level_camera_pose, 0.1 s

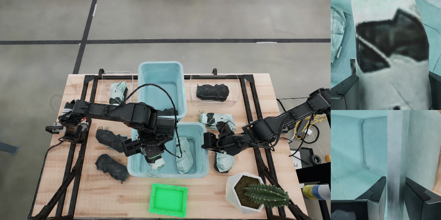R 155 760 173, -68 73 3, 73 68 -2, 16. L -72 738 159, 4 96 -29, -92 -8 -37, 56. Camera 934, -1 91 41, 100 1 0
R539690293432573503573568498016 L482684290504596471408492463056

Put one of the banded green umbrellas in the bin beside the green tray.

R539690293432573503573568499000 L483687291501595470406491466015
